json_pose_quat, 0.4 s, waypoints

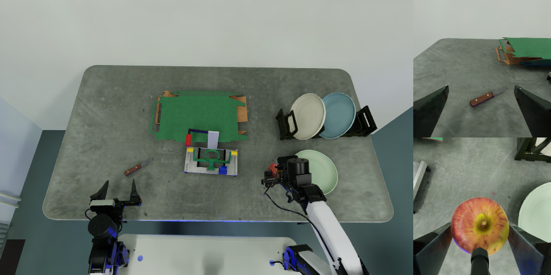R 299 -263 91, 54 8 -84, 14 -99 0, 67. L 238 310 123, 98 4 -21, 4 -100 1, 88. Camera 15 13 959, 44 -1 -90, 2 -100 2
{"right": {"position": [0.299, -0.263, 0.091], "rotation": [0.023, -0.956, -0.069, -0.284], "gripper": 0.067}, "left": {"position": [0.238, 0.310, 0.123], "rotation": [0.010, -0.779, -0.019, -0.627], "gripper": 0.088}}

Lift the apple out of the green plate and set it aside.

{"right": {"position": [0.298, -0.242, 0.049], "rotation": [0.028, -0.951, -0.097, -0.293], "gripper": 0.052}, "left": {"position": [0.239, 0.309, 0.126], "rotation": [0.011, -0.777, -0.021, -0.629]}}
